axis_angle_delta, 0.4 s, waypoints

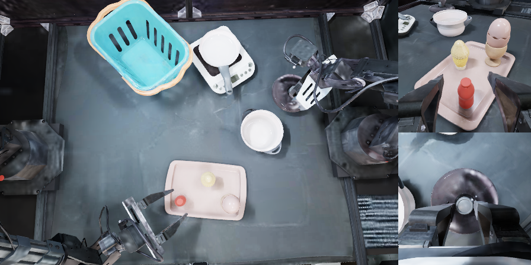R 150 -284 67, 23 23 -95, 70 -71 -1, 25. L -141 56 77, 49 -84 -22, -87 -50 1, 61. Camera -94 4 739, 20 -2 -98, -4 -100 1

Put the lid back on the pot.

right position: -4.8 4.5 10.2; rotation: 0.67 -0.36 0.65 19.5; gripper: 1.5
left position: 0.0 0.0 0.0; rotation: 0.42 -0.91 -0.02 0.1; gripper: 6.2
